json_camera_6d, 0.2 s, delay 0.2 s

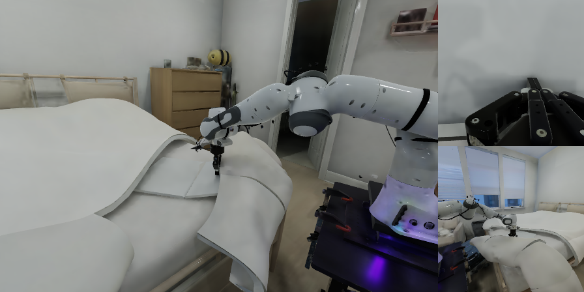R -10 142 1127, 0 95 31, 16 -31 94, 0. Camera 561, 6 -95 -32
{"arm": {"position": [-0.010, 0.142, 1.127], "rotation": [-0.987, -0.054, 0.149, 0.158, -0.306, 0.939], "gripper": 0.000}}

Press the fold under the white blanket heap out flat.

{"arm": {"position": [0.040, 0.152, 1.122], "rotation": [-0.979, 0.054, 0.196, 0.171, -0.301, 0.938], "gripper": 0.000}}
